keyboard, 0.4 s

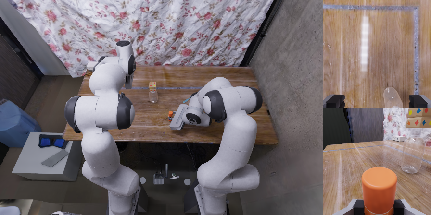R 56 1057 638, -83 42 37, 42 1 91, 26. L -200 843 766, -1 100 0, 1 0 100, 69. Camera 1128, -1 83 56, 100 1 0

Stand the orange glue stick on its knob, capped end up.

R> w1 x10 L> z2
